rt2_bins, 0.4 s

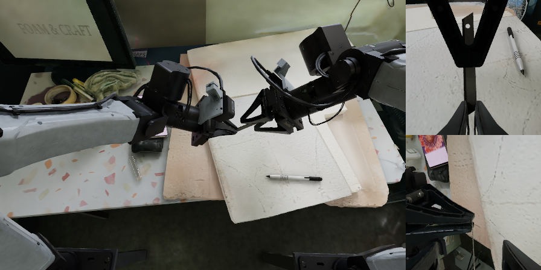R 302 -104 160, 0 70 -71, 0 -71 -70, 50. L 300 -58 129, -1 -90 -43, -100 1 0, 8. Camera 57 2 571, 46 1 -89, 2 -100 -1

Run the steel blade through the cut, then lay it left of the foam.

0 128 128 128 128 128 128 126 128 128 128 128 128 128 255
